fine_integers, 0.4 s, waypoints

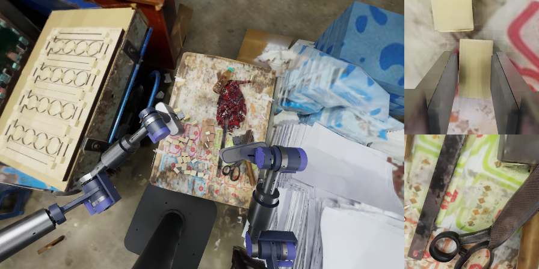R 570 -147 129, 9 7 -99, 57 -82 -1, 90. L 613 147 22, 19 -16 -97, -61 -79 1, 18. Camera 496 -23 816, 12 5 -99, 36 -93 0
56975,-14670,12886,-29610,-9175,-1582,8990,61318,14701,2247,28727,-9747,3586,1838

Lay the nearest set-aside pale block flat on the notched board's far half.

56980,-14668,12892,-29597,-9194,-1591,9000,61321,14481,4350,28731,-9749,3586,1547
